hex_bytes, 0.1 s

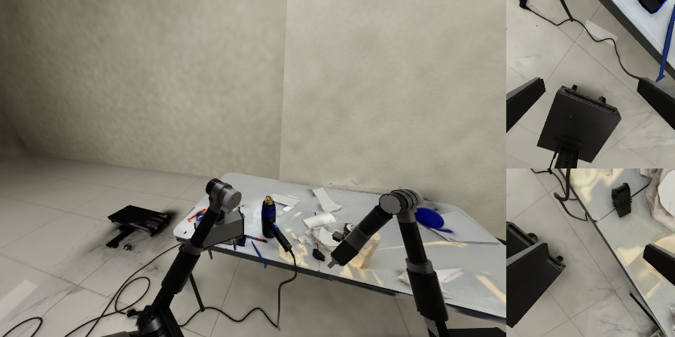R 279 550 401, -17 96 22, 78 0 63, 82. L -125 549 433, -4 100 8, 92 0 40, 82. Base. Camera 696, -1 44 90, 100 3 0

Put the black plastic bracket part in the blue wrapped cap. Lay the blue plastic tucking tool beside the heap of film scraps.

80080080080080080000980080080080080080000583E7FC800
